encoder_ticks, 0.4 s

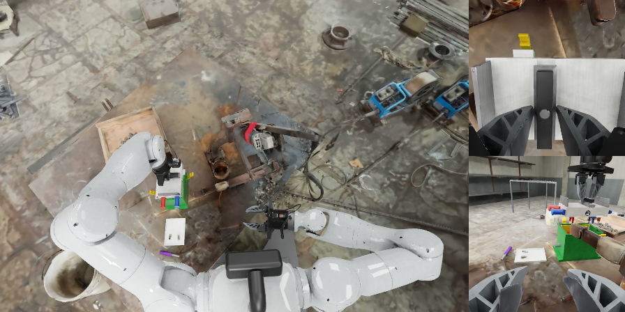R joints -17 -11 -31 -131 48 -21 15, 234 -18 204, 16 96 -24, 99 -16 1, 42. L joints 128 55 -103 -93 -55 12 -55, 422 300 228, -1 -3 -100, -100 0 1, 22. Camera 51 39 1213, 41 -2 -91, -5 -100 -1
1858,1925,1696,563,2591,1813,2216,42,3504,2671,878,985,1418,2180,1419,22

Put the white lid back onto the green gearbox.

1856,1927,1692,564,2589,1817,2218,42,3563,2672,877,995,1427,2182,1476,0
